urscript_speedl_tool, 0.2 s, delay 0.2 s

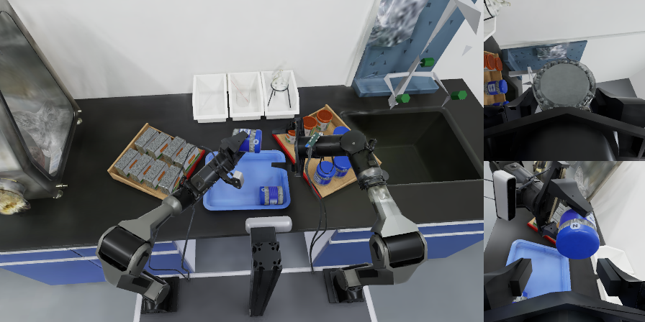R 95 691 502, -83 47 30, 3 -50 87, 83. L -1 702 533, 70 -18 69, -7 -98 -19, 67. Camera 1032, -1 83 55, 100 1 0

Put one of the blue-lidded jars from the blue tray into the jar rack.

speedl(in_tool([0.026, 0.000, 0.019, 0.03, 0.02, 0.21]), a=5) # right
rq_move(0) # right
speedl(in_tool([-0.001, 0.005, 0.000, -0.01, 0.01, 0.00]), a=5) # left
rq_move(102) # left
